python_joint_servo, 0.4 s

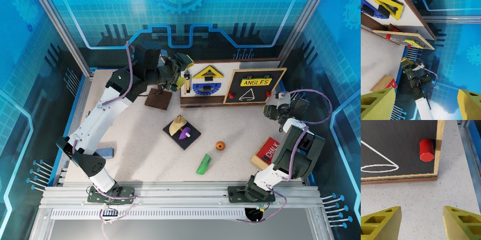R joints -32 91 48 1 -27 -18, 389 -453 116, 79 5 -61, 1 -100 -6, 42. L joints -35 97 116 -44 18 -82, 342 -25 427, 49 -76 -42, 22 -35 91, 64. Camera -158 -4 961, 50 0 -87, -1 -100 -1
right.servo_j([-0.559, 1.591, 0.833, 0.023, -0.467, -0.310])
right.gripper.move(0.042)
left.servo_j([-0.607, 1.689, 2.016, -0.775, 0.310, -1.426])
left.gripper.move(0.064)

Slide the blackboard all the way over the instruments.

right.servo_j([-0.564, 1.596, 0.865, 0.135, -0.490, -0.305])
